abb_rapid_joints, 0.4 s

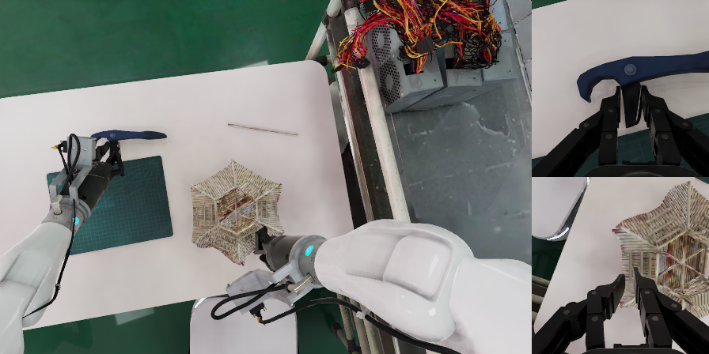R joints 109 -72 -96 76 -80 -72 21, 344 -34 207, -12 25 -96, 84 55 4, 10. L joints -59 56 57 -52 149 23 -117, 591 333 41, 65 -1 -76, -9 -99 -6, 20. Camera 452 1 865, 7 -7 -100, -1 -100 7
T_ROB_R: MoveAbsJ [108.6,-71.7,-96.2,75.9,-79.5,-71.9,20.9], vmax, fine, tool0;
T_ROB_R: g_MoveTo 9.5;
T_ROB_L: MoveAbsJ [-58.6,56.5,56.8,-52.2,148.9,22.7,-117.5], vmax, fine, tool0;
T_ROB_L: g_MoveTo 20.5;

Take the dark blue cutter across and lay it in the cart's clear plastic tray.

T_ROB_R: g_MoveTo 8.7;
T_ROB_L: MoveAbsJ [-58.7,56.4,56.6,-52.3,149.0,22.3,-117.5], vmax, fine, tool0;
T_ROB_L: g_MoveTo 13.6;
